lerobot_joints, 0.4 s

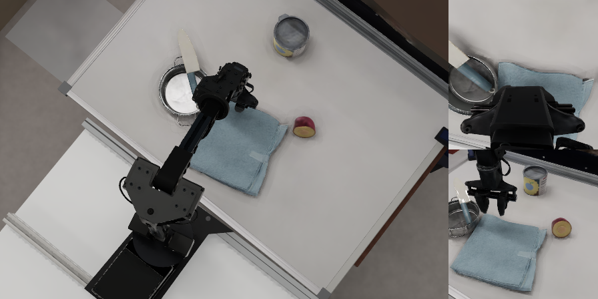R joints 12 4 31 2 54 -8, 263 56 62, -1 0 -100, 29 -96 0, 31. Camera 17 -121 1387, 13 10 -99, 61 -79 0
{"j1.pos": 12.1, "j2.pos": 3.7, "j3.pos": 30.9, "j4.pos": 1.6, "j5.pos": 54.4, "j6.pos": -7.5, "grip.pos": 55}

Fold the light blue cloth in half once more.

{"j1.pos": 12.5, "j2.pos": -2.4, "j3.pos": 40.4, "j4.pos": 1.9, "j5.pos": 51.6, "j6.pos": -4.3, "grip.pos": 54}
